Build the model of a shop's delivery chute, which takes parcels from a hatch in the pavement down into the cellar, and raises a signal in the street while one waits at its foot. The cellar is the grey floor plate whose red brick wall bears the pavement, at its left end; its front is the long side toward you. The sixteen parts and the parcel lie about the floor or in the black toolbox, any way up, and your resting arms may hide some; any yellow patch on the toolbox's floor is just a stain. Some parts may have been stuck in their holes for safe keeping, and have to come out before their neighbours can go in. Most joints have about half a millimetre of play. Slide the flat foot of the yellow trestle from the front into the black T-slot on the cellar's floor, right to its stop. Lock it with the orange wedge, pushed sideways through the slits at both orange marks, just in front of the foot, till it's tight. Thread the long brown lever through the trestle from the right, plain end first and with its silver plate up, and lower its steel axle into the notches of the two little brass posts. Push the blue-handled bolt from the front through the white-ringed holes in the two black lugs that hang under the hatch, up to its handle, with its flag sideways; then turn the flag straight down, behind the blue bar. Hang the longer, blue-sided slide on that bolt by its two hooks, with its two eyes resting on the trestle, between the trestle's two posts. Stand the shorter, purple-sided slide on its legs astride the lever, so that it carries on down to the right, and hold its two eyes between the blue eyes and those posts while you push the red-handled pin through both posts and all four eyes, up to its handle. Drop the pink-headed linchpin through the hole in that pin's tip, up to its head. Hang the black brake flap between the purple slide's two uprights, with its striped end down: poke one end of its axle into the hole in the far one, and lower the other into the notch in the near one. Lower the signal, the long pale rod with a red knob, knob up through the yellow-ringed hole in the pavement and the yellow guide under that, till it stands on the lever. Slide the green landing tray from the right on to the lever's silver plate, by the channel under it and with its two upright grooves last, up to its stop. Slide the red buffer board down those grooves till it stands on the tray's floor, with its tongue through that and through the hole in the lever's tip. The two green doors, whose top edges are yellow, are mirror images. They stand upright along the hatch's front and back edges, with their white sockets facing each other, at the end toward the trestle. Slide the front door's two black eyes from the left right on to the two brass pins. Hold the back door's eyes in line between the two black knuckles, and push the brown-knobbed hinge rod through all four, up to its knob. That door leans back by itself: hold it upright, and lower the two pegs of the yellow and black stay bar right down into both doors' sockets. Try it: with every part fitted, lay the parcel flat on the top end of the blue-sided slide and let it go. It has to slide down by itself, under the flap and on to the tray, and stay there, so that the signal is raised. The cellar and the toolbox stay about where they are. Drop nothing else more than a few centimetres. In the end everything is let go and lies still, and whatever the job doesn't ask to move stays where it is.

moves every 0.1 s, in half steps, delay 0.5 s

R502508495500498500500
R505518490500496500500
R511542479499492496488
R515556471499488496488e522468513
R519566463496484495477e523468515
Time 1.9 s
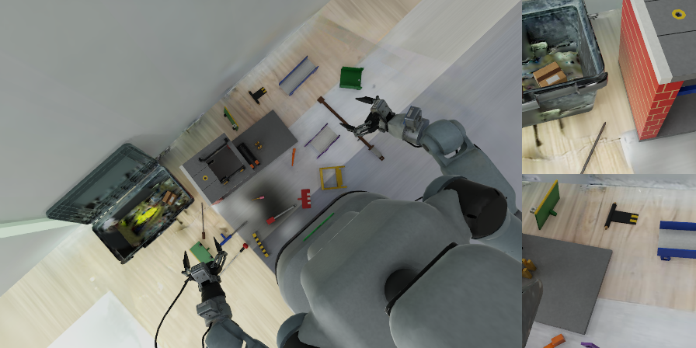C587 R572732316432560542555503584102e673678209 L450729207464558574590499544102e551683099

R522574462496484495483
R521570465498486494489
R521570463498486494483
R518568462497484497485
R521572463496484495489
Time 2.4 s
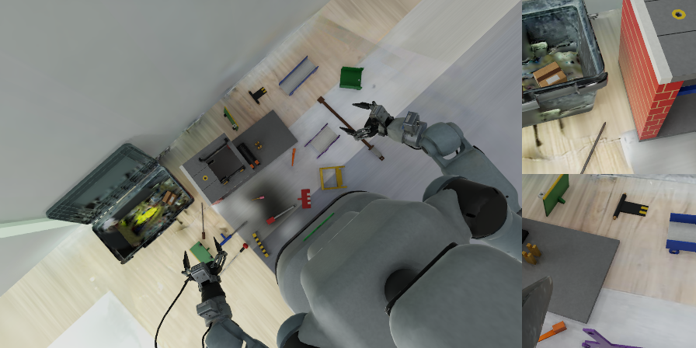C587 R574741311429560536547502588088e676675210 L450729207464558574590499544102e551683099

R515550476499492496500
R513546476499492498484
R513554472499486498485
R519570465498484494489
R513546476499490496500
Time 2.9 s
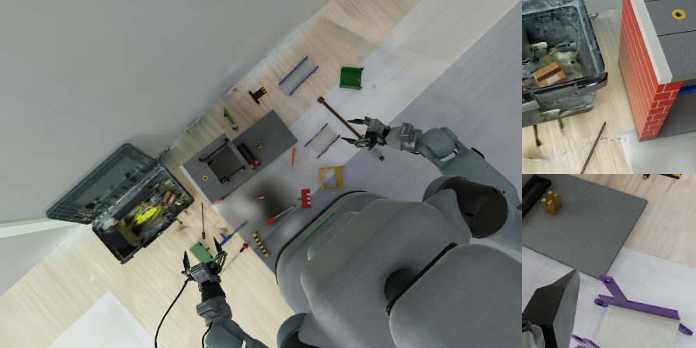C587 R579757303427563526534501594064e678672214 L450729207464558574590499544102e551683099

R512546474497490497487
R513556472499486496488
R518568466499486496491
R513544476499490498500
R513546476499490496493
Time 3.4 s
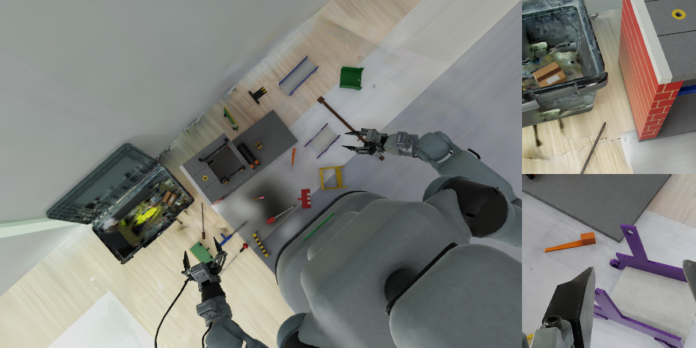C587 R582769296427565519525500597049e679673217 L450729207464558574590499544102e551683099

R513556472499486496494
R517568464499484496500
R513546476499490498500
R513546476499490496500
R513552472499488496500
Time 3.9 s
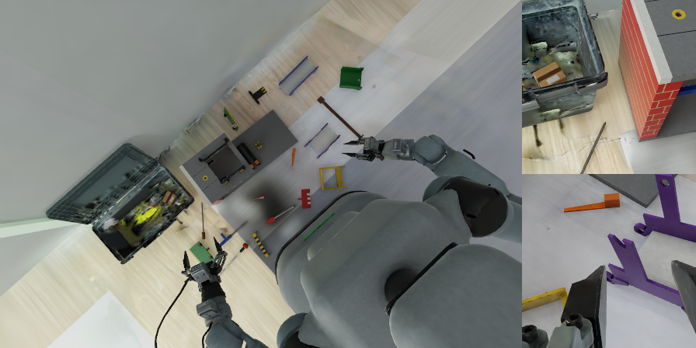C587 R585781290427567511514499599035e679676221 L450729207464558574590499544102e551683099

R515554471499488496500
R511540479499490498500
R507532485499492498500
R507530485499494498500
R505528485499494498500
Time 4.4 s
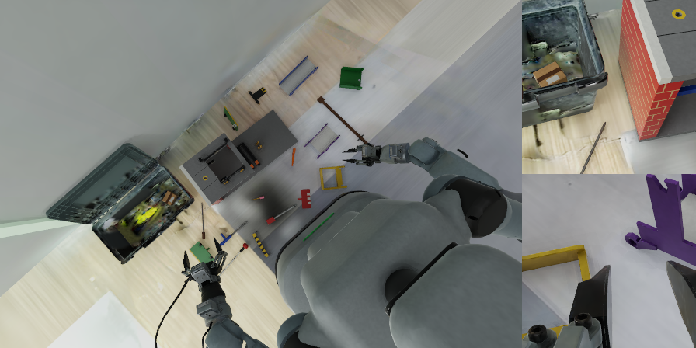C587 R588794282428569502503500600032e678680225 L450729207464558574590499544102e551683099

R507522489
R504516492499496498500
R504514492
R502512495500496500500
R504514494
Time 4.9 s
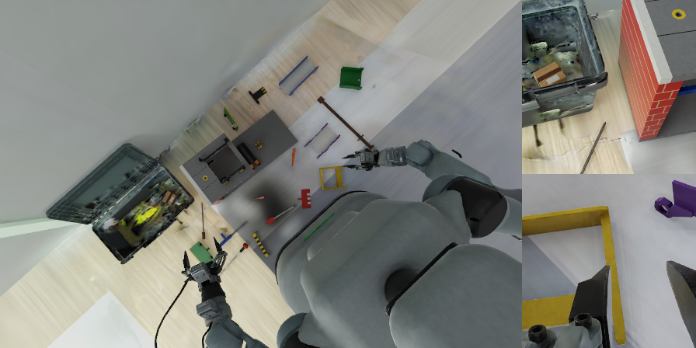C587 R591803278429570497496500600032e676683228 L450729207464558574590499544102e551683099

R504514494500496500500
R502512493
R501508496
hold
hold
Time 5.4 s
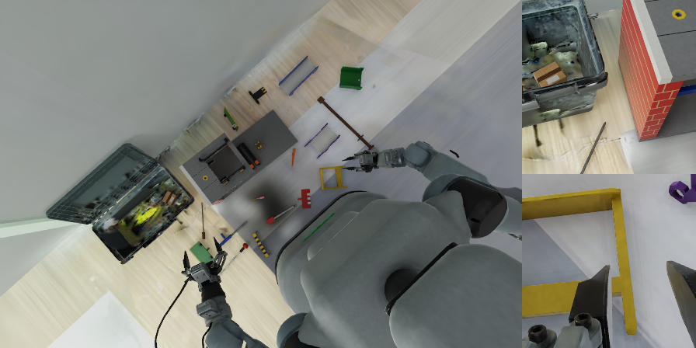C587 R591806276429571495493500600032e676685229 L450729207464558574590499544102e551683099

hold
hold
R493508498
R485514499
R470528498
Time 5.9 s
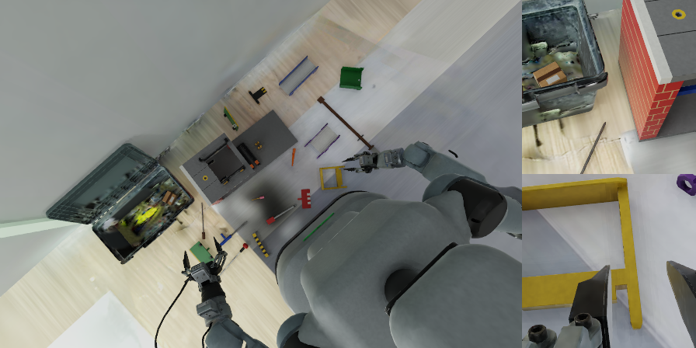C587 R592807275429571494492500600032e674687230 L450729207464558574590499544102e551683099

R461538499502498499500
R470528498
R477522500
R478524499
R476524498
R481520500
R487516500
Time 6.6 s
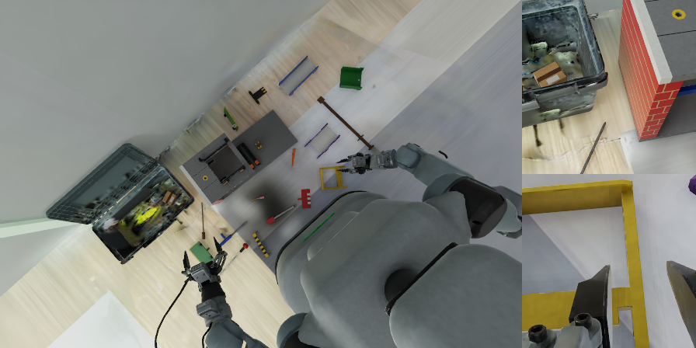C587 R585813275429571494490499600032e671692230 L450729207464558574590499544102e551683099

R489512500
R491510499
R492510501
R492510501
R492510501
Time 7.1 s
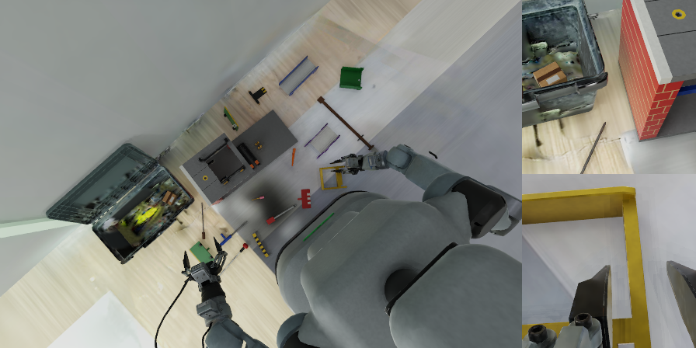C587 R581818274429571494490499600032e667697231 L450729207464558574590499544102e551683099

R494508500
R496504501
R498502501
hold
hold
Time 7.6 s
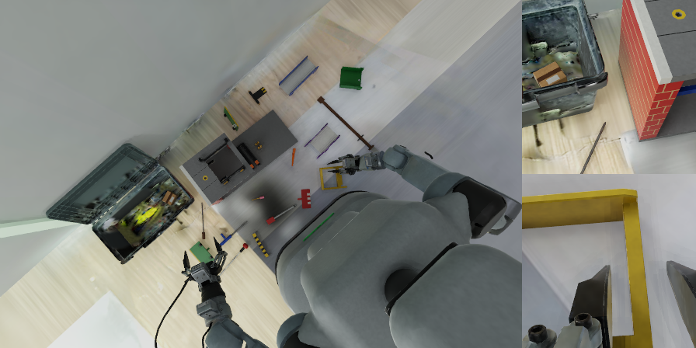C587 R578821274430571494490499600032e666699231 L450729207464558574590499544102e551683099

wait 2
R500500500500500500468
R500500500501500502468
R500500500501500502479
R503502501500500500493
R503502501500502500492
R502500499500500500492
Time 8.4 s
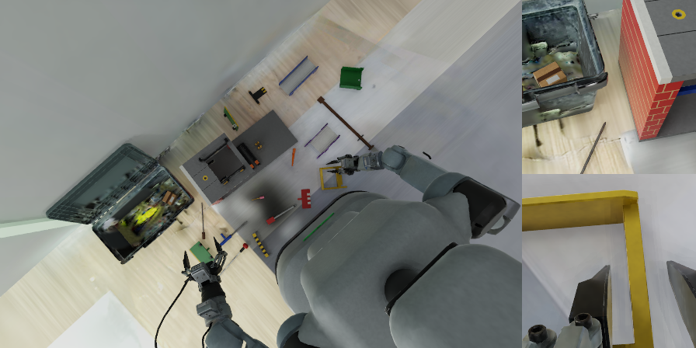C587 R578821274430571494491499600021e665699231 L450729207464558574590499544102e551683099

R502500499
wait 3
R502496499 L508504504501498497500
R502492499 L515508507502498495500
R500476500 L531518516502496489500e501484491
R499462503 L544524522502492482500e502478487
R492454503498504501492 L561530529503492478500
R489454500496508499492 L565532532504492477500
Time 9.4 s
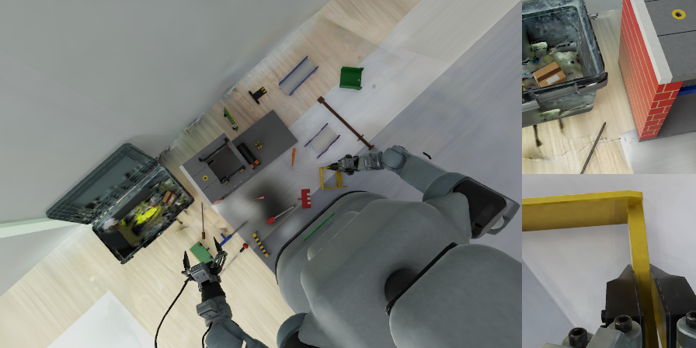C587 R578821274429570494490499600008e665699231 L450729207464558574589498545102e551683099

R487458498496508501492 L555526529506492481500e504484492
R482460498492510503492 L552528532506494481500e483482483
R478460497488514502492 L559538534504498477500
R478464497490514502492 L552534532503500478500
R471466496488518502492 L542536534503504480500e454508489
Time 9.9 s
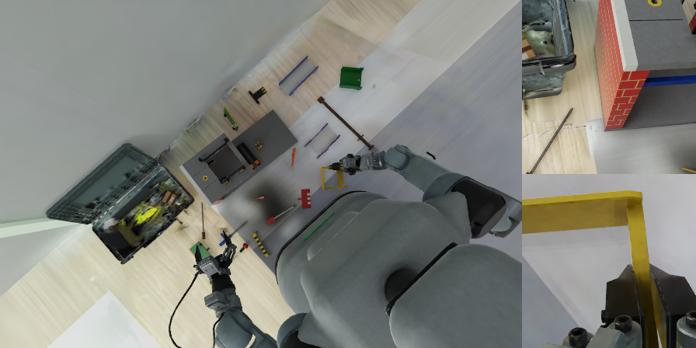C587 R577814274430571495493501600008e668695229 L461736212468561573585484551102e553681098

R466470493484524502492 L540540541505508479500e427510482
R469474496488520502492 L532540531501508485500
R467472497486522503492 L525540534501514485500
R463470497482530502492 L526546544503522480500e388526496
R469476496489520504492 L510532528502514489500e398504488
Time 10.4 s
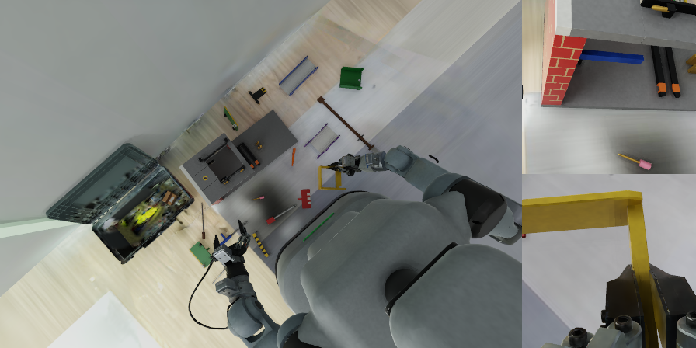C587 R573806273429570497506510599008e669693223 L473743220477563575579467552102e549682098

R469474496488518502492 L504530518498512494500
R465472498481528500492 L515530524500514489500
R451462494479532506492 L508526523501512491500e420500503
R454462495480532503492e485498469 L505518513500508494500e422484496
R456464497480532503492e489496476 L503512503
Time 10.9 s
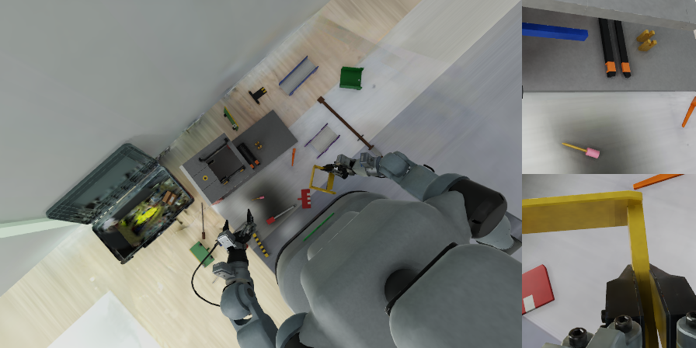C587 R564800271428569502527525593008e665693214 L480753230497563578579454540102e528685096

R451462488478530504492 L501506502
R452464485478532504492 Le459474492
R450462490478532504492e475500466 Le447466489
R452462492478532504492e481500477 L505504496
R452464490480530503492 L505504496
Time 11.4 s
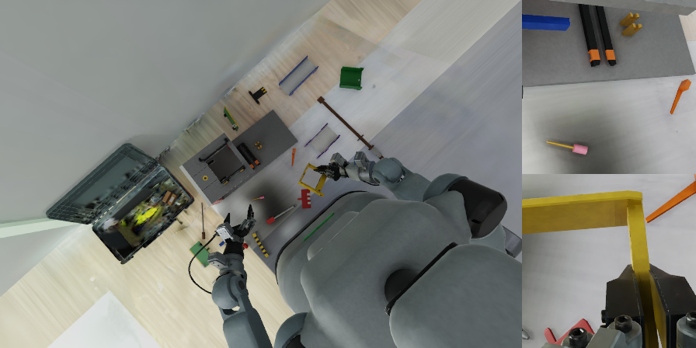C587 R555794270429570509549540578008e660694206 L482757233506563578579450534102e514684095

R449462489478530504492 Le473480495
R450462492478532504492e454504461 Le464476496
R453466498478530504492e482508492 L503504497
R454472491477526502492 L504504499
R457484492475524501492
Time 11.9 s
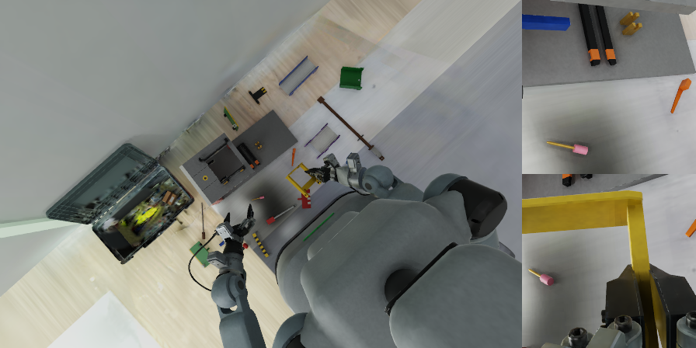C587 R545787268432572515568554550008e653695197 L482757233506563578579450534102e507680094

R457490492473522501492e488530526 Le474482499
R466504493470518498492e488538536 Le470480498
R468510493468516499492 L503502497
R470518494467514497492 L503502497
R473522495467516497492e474542541
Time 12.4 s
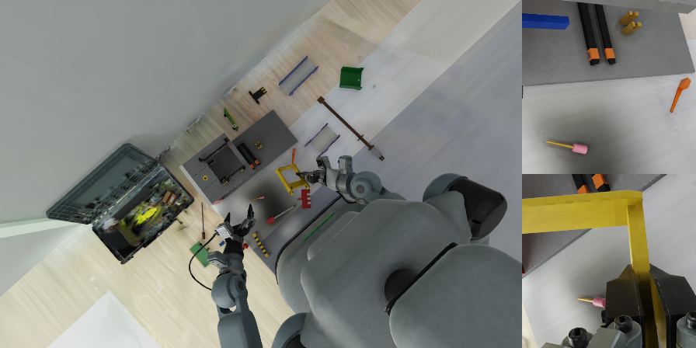C587 R535782265436576516577561517008e644698192 L482757233506563578579450534102e502677094

R474522499469516496492e478540546
R476524494466514495492 Le483488500
R472522493466514495492 Le481486500
R473522497467516497492e471534544 L504502499
R475522496467516497492e480532550 L504502499
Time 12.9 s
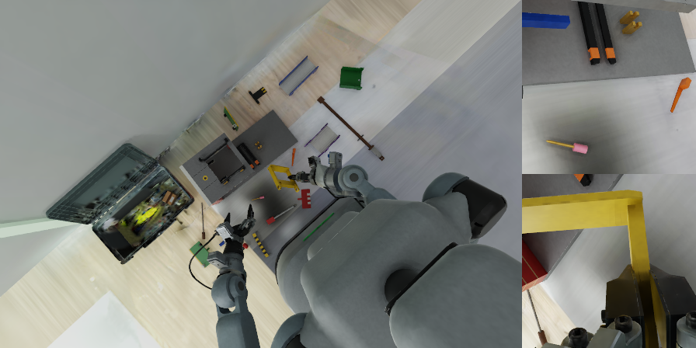C587 R528786262440580502579560485008e637707198 L482758233506563578579450534102e499675094

R479526495466514495492
R475524494466516495492
R473524497466518495492e478524551
R475524494464516496492e488524560
R481528494466514495492
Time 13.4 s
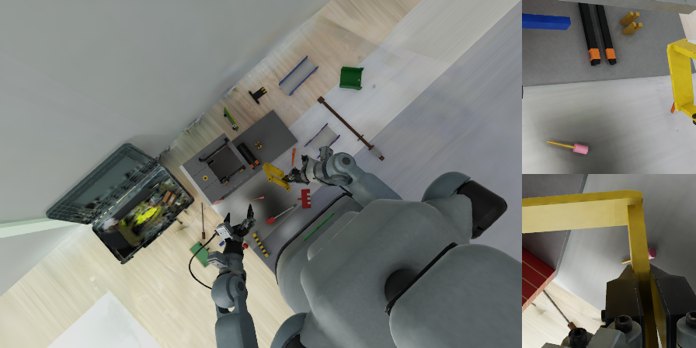C587 R522793258443580482577545455008e630716209 L482757233506563578579450534102e497674094

R484516497480508497492 Le490494502
R487514498482508498492e505510543 Le488492502
R482512498480510499492e511510554
R489518498482508496492
R489508498487506498492
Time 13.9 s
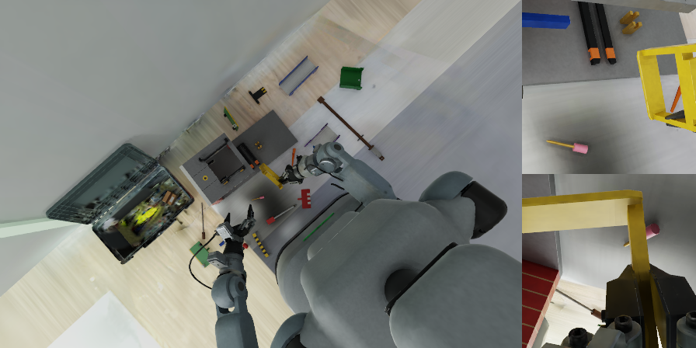C587 R517798255442575467571526435008e625721219 L482757233506563578579450534102e497674094

R491506499491504499492e514502540
R492508501491504499492e522502549
R496512499491502499492
R490508497489504500492
R489508500491506499492e509500537
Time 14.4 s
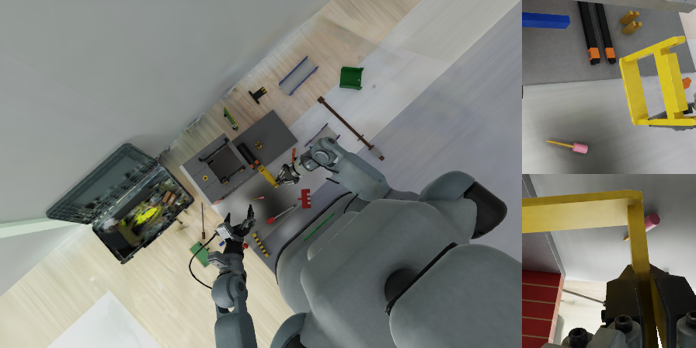C587 R514802254442571460567514427008e624723227 L482757233506563578579450534102e496673094

R490506502494506500492e516498545
R501506502
hold
R496496501
R495496504
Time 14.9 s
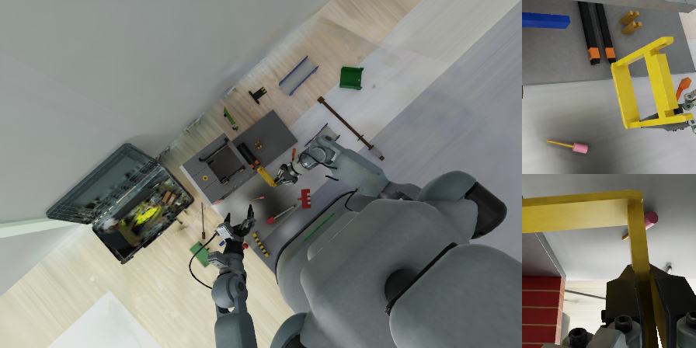C587 R512803253440567456563507423008e625723233 L482757233506563578579450534102e496673094

R497496503
R497498503
hold
hold
R496498501
R496498501
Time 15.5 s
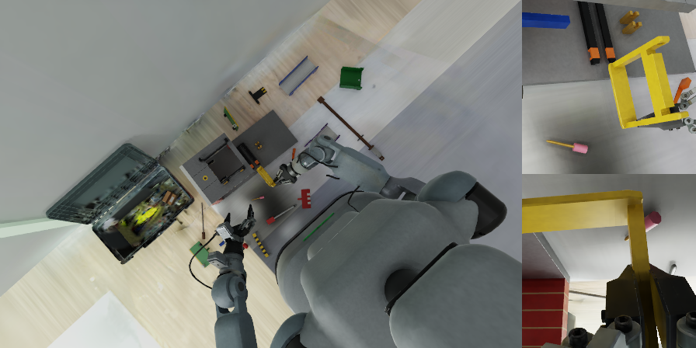C587 R512804254440567456563506423008e627723238 L482757233506563578579450534102e496673094

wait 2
R496506499494502500492
R493514498491502499492
R496518499490502497492
R496512501495502498492e499500522
R499510503e506498521
R503512501500500500492
R500514500
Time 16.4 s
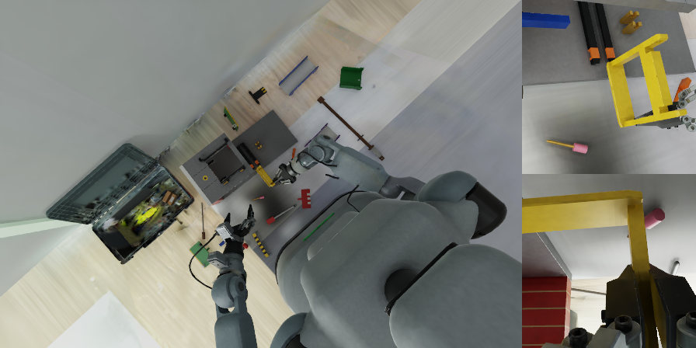C587 R511806253440566454563503422008e626724239 L482757233506563578579450534102e496673094

R501512502
R498508501
R497506499
R497504499
hold
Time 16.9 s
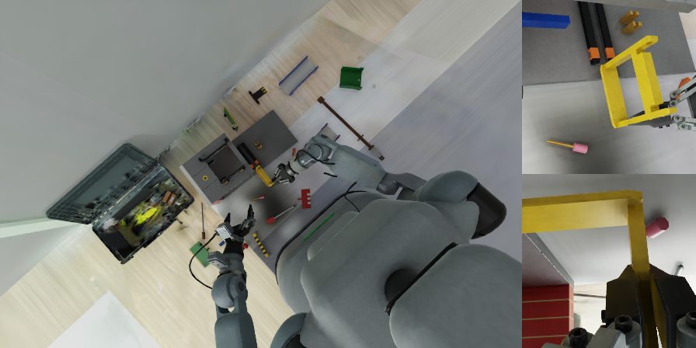C587 R510809254440565454562501421008e625724242 L482757233506563578579450534102e496673094

hold
hold
R499500498499500498492
R499502498
R496502499501500497492
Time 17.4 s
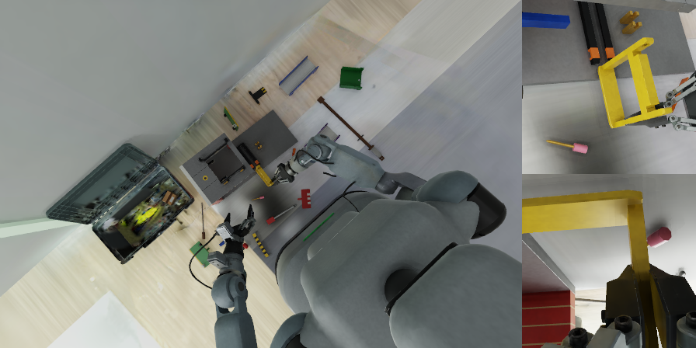C587 R510810254440565454562501421008e624724242 L482757233506563578579450534102e496673094

R494504502
R492502507
R493502511e498500518
R496502508e502500516
R496502508
R493502511
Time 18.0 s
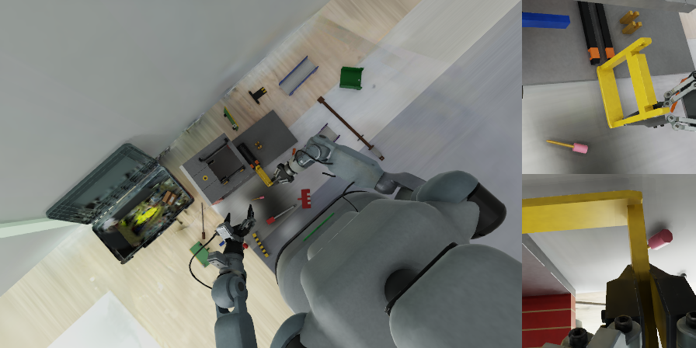C587 R509810254440566454562500421008e624724242 L482757233506563578579450534102e496673094

R493502511
R493502511
R495502510
R495502510
R495502510
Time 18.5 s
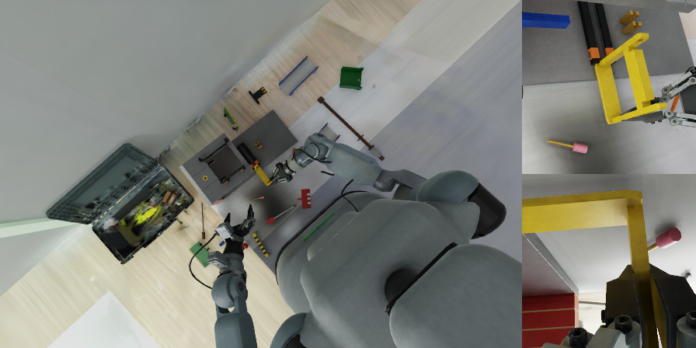C587 R508810255441566453562500422008e623724245 L482757233506563578579450534102e496673094

R495500510
R495500508
R495502508
R495502508
R495500508
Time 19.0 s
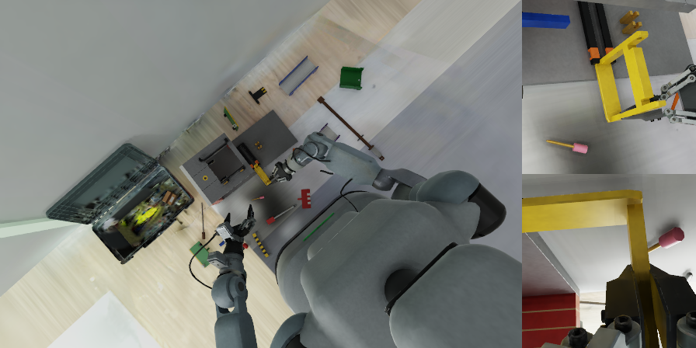C587 R508810256441566453562500422008e622725245 L482757233506563578579450534102e496673094

R496500508
R496502508
R496502508
R496502508
R496500508
R496502508
R495500508502500499514
R495500508
R495500508
R499502504497500499495
R498502505497500499492
R496502508498500501494
R492500513
R490502519
R481500530
R475500537
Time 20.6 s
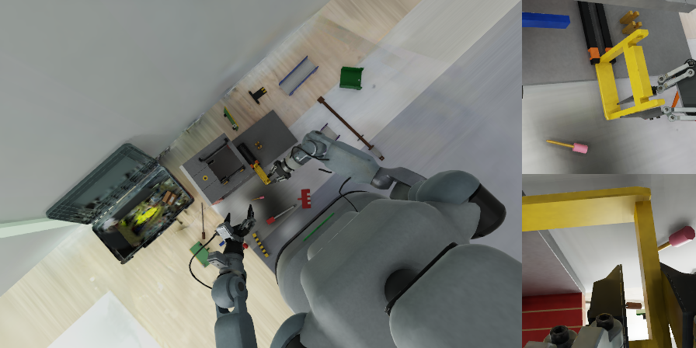C587 R506810257441566453562500422015e620725247 L482757233506563578579450534102e496673094

R469500545
R468500546
R468500548
R469500545
R481500530
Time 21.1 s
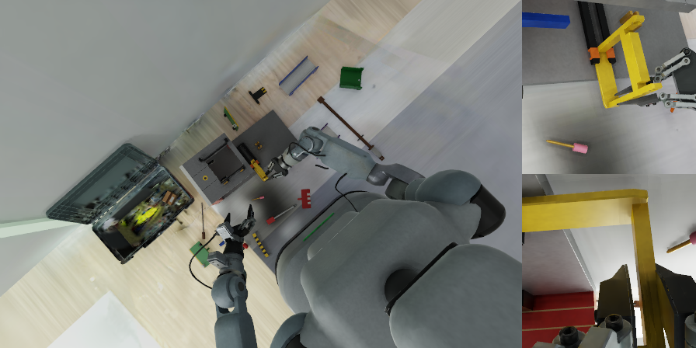C587 R502810262441565452563500422014e616725251 L482757233506563578579450534102e496673094

R484500525
R485502523
R482500526
R489500517
R494500513
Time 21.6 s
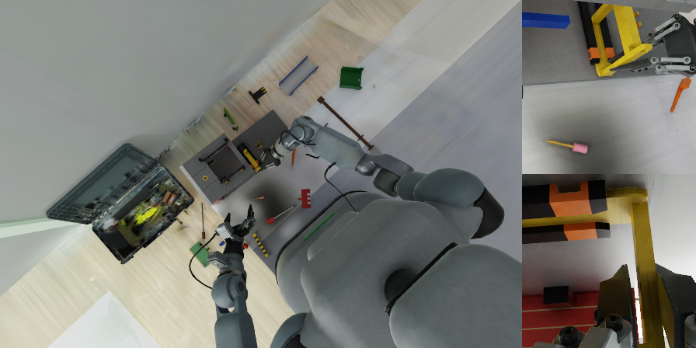C587 R495810272441565453562500422014e607725258 L482757233506563578579450534102e496673094

R493500511
R492500513
R495500508
R496500508
R496500508
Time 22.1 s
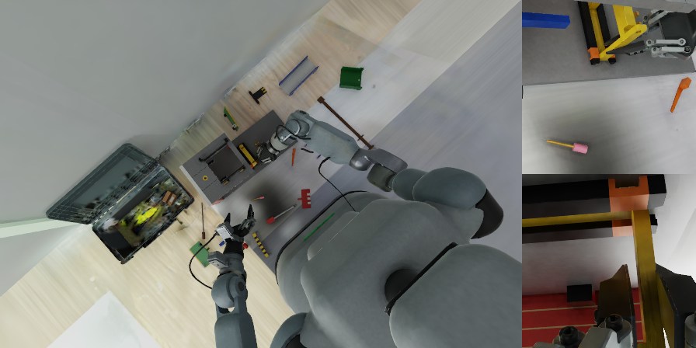C587 R491810277441565453562500422014e602725262 L482757233506563578579450534102e496673094

R496498508
R498500505
R498500505
R498498507
R498498507
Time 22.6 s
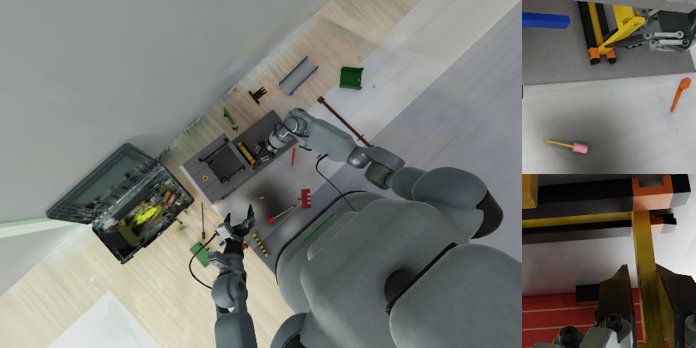C587 R490810279441565453562500422014e600724263 L482757233506563578579450534102e496673094

R498498507
R498498507
R498498507
R498498507
R498498505
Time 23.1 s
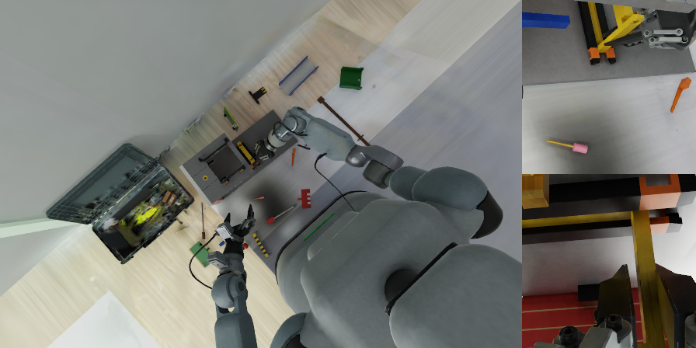C587 R489810279441565452563499422014e599724264 L482757233506563578579450534102e496673094

R498500505
R498500505
R498498505
R498498507
R498498507
R498498505
R498498505502502499522
R498498507502502499522
R501498502500500500516
R505502496500498500505
R505504496
R507504495
R507504495
R507504495
R507504495
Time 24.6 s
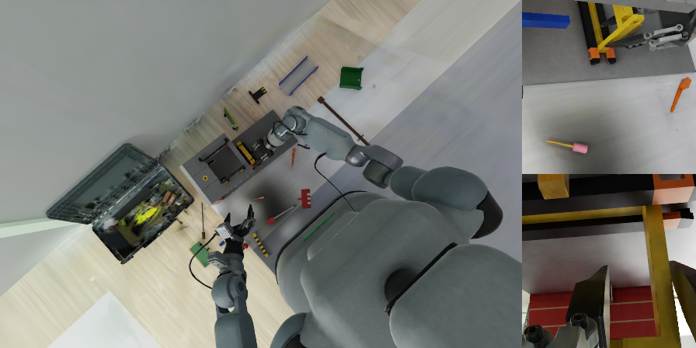C587 R488810280440565453562500422035e599724264 L482757233506563578579450534102e496673094

R507504495
R506504494
R504504494
R502502495
R503502497
R503502497
R503502497
R503502497
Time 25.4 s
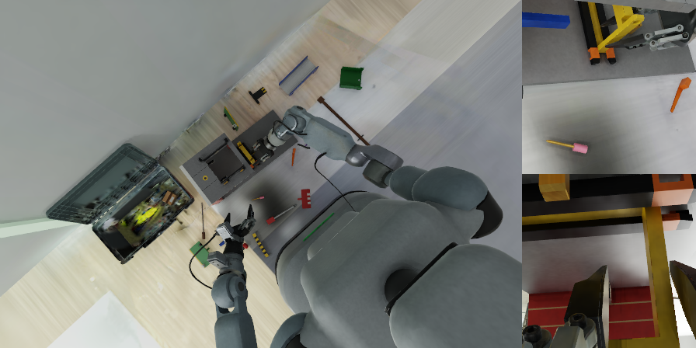C587 R489810280441565453562500422035e599724264 L482757233506563578579450534102e496673094

R503502497
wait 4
R503496501
R506494504
R517484511
R526474518499500498500
R537470527503494497500
R542468529508490497500
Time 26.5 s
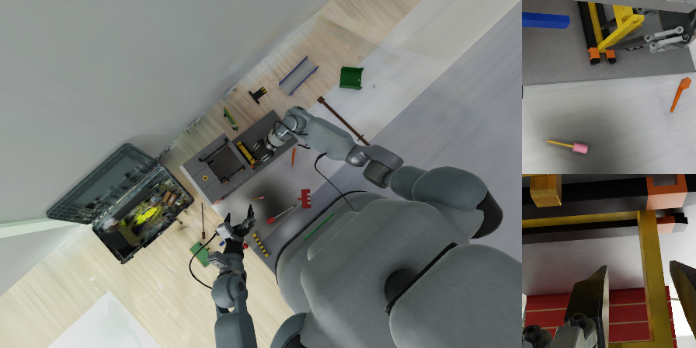C587 R489810280441565453563500422035e600724264 L482757233506563578579450534102e496673094

R551472530513486495500
R556478526518482491500
R557486522521476488500
R553490517523472487500
R554492519525472487500
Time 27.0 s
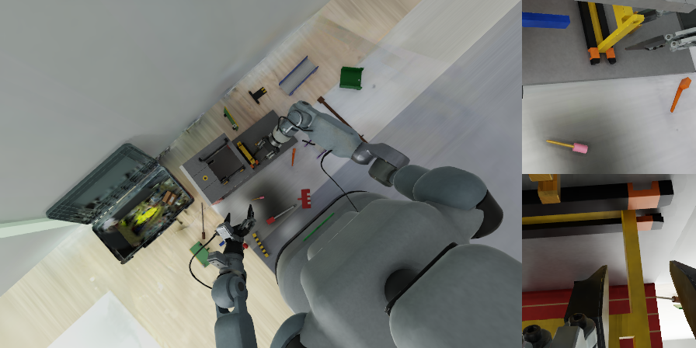C587 R497805284445568451566500425035e605723267 L482757233506563578579450534102e496673094

R552490520526472489500
R554490519524472489500
R553490517523470487500e537470548
R553492517523470487500e537466555
R549492518524472489500
